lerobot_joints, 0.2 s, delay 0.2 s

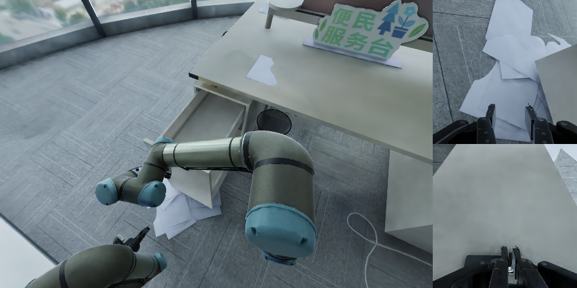R joints 110 -74 102 -104 -134 111, 494 -175 606, 7 -71 -70, 99 10 -1, 9. L joints 69 -28 122 -211 -117 160, 511 120 235, 21 -57 -79, -19 -82 54, 40. Camera 114 -1 1365, 30 -43 -85, -83 -56 0
{"right_j1.pos": 110.1, "right_j2.pos": -74.4, "right_j3.pos": 102.4, "right_j4.pos": -103.7, "right_j5.pos": -133.9, "right_j6.pos": 110.6, "right_grip.pos": 10, "left_j1.pos": 69.4, "left_j2.pos": -27.7, "left_j3.pos": 121.7, "left_j4.pos": -211.3, "left_j5.pos": -117.3, "left_j6.pos": 160.4, "left_grip.pos": 45}

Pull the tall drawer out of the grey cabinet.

{"right_j1.pos": 110.7, "right_j2.pos": -74.2, "right_j3.pos": 101.9, "right_j4.pos": -103.2, "right_j5.pos": -133.4, "right_j6.pos": 111.2, "right_grip.pos": 0, "left_j1.pos": 69.4, "left_j2.pos": -27.7, "left_j3.pos": 121.7, "left_j4.pos": -211.3, "left_j5.pos": -117.3, "left_j6.pos": 160.4, "left_grip.pos": 45}
